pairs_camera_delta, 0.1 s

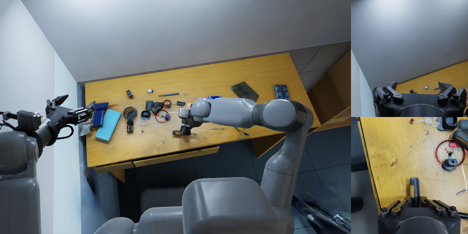R 28 80 1269, -27 37 89, 8 -91 40, 18. L -294 -55 771, 18 -50 85, 97 22 -7, 89. Camera 1222, 1 -40 -92

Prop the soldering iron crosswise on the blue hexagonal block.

R: position x=-1 y=-10 z=-20 rotation rx=+0.2 ry=-0.2 rz=+0.2 grip=-12
